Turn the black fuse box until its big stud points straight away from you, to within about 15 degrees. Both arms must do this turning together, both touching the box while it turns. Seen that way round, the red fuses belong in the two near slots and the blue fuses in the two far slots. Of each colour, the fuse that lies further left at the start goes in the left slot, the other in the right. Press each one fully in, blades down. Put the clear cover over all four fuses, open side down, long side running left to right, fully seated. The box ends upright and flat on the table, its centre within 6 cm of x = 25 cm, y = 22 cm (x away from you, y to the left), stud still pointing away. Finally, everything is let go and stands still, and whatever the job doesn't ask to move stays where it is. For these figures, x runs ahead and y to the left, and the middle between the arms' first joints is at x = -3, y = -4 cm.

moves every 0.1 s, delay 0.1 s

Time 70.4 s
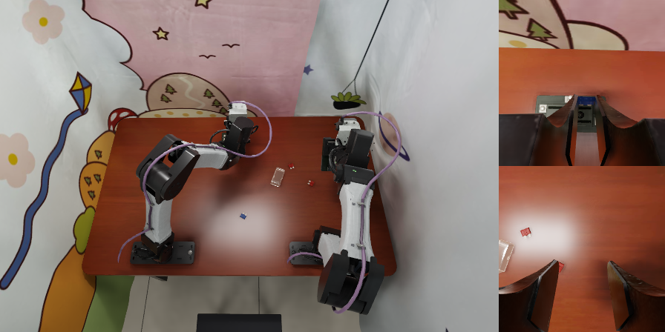C563 R569706360504568573600498496054 L489728406499541591600500501018

L499507497497501502490
L499505498
L499504499
L499503500
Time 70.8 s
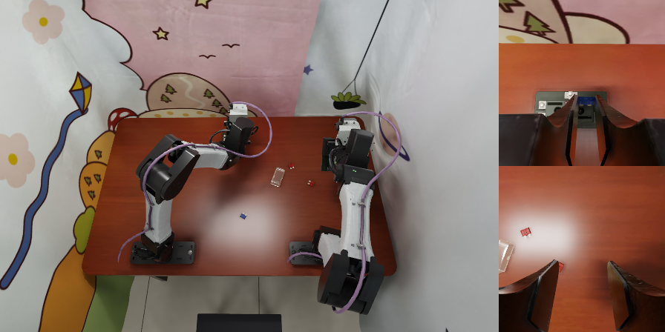C563 R569706360504568573600498496054 L489729406500543590600501500018

L499503500
L499503500
L499503500
L499503500
L499503500
L499503500
L499503500
L499503500
L499503500
L499503500
L499502500
L499502500
L499502500
L499502500
L499502500
L499502500
L500502499
L500502499
L499502499
L499502500
L499502500
L500501500500501501490
L500500500500501503490
hold
L500497500
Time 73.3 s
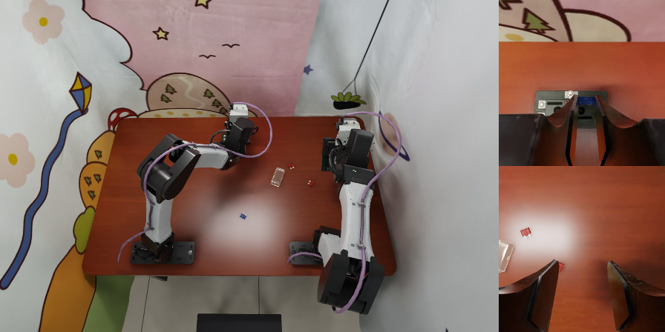C563 R569706360504568573600498496054 L489730406499544590600502500018

L500496501
L500496501
L500496501
L500496501
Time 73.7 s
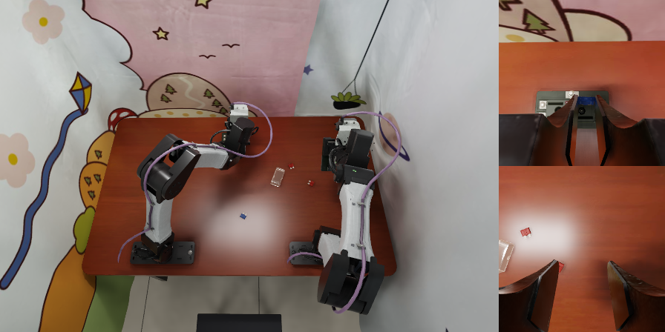C563 R569706360504568573600498496054 L489730406499544590600504499018

L500497500
L500497500
L500497500
L500497500
L500497500
L500497500
L500497500
L500497500
L500497500
L500497501
L500497501
L500497501
L500498500
L500498500
L500497501
L501498501
L500498500
L500498501
L500498500
L500501500
L500504500499500501490
L500504500
L500505499
L500507499
L500507499
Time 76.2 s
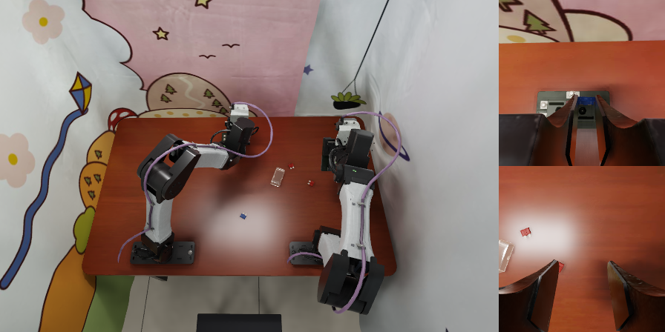C563 R569706360504568573600498496054 L489730405499544590600504499018

L500507499
L500507499
L500507499
L500506499
L500507499
L500506500
L499506500
L500506500
L500505500
L500502500
hold
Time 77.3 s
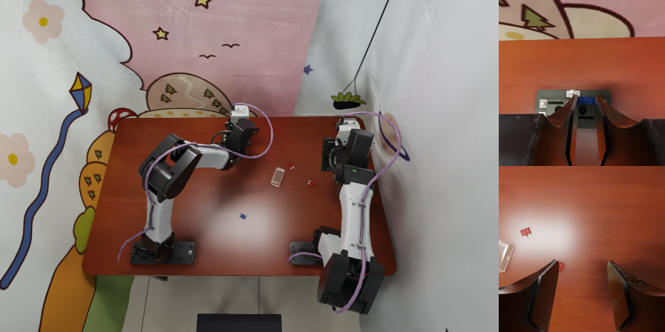C563 R569706360504568573600498496054 L489731405499544590600505499018

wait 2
L500500499503501498490
L500501498506502496490
L499502496509502496490
L498504494511502498490
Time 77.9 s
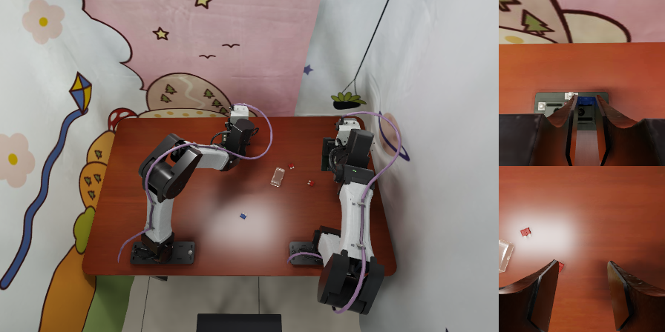C563 R569706360504568573600498496054 L489731405500540592600502499018

L500502496511501499490
L500499497512501499490
L498500497508500500490
L497500497505500501490
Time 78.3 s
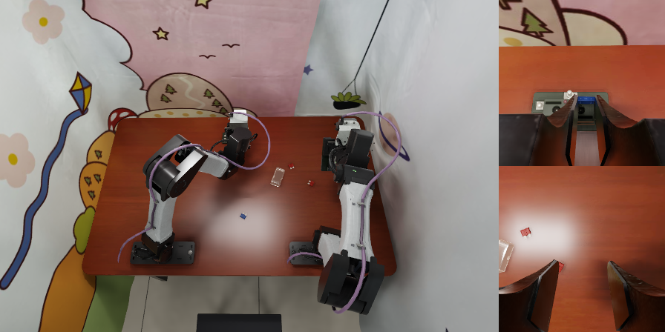C563 R569706360504568573600498496054 L490731405502530595600501498018

L497500498
L497501497
L496503496
L496504496
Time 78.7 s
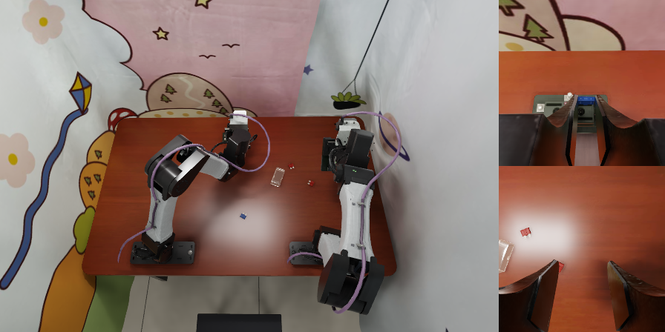C563 R569706360504568573600498496054 L490730405502527596600500498018

L496505496
L497503497
L498502498
L499502499
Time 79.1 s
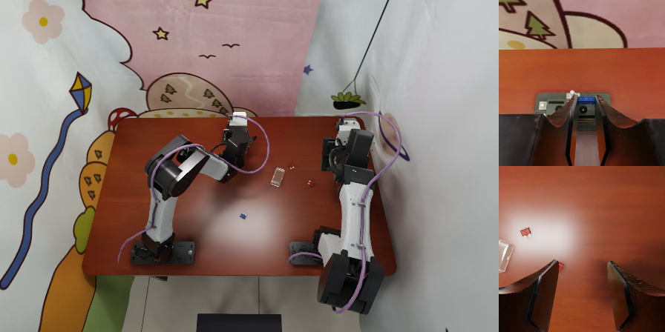C563 R569706360504568573600498496054 L489731405502528596600502498018

hold
hold
R497496498495494500500 L500496501501500499516
R494491496490487501500 L501491501502500498516
R486491491487480501500 L502481502504500496514
